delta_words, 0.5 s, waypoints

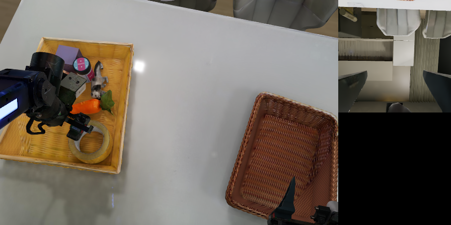R 269 610 81, 19 21 96, -98 2 19, 84. L -245 752 251, 0 100 8, -90 -3 44, 58. Camera 895, 0 94 35, 100 0 0

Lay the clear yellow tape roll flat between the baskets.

L down 27 away 10 tipnear 10 cw 2 tipleft 3 close 1
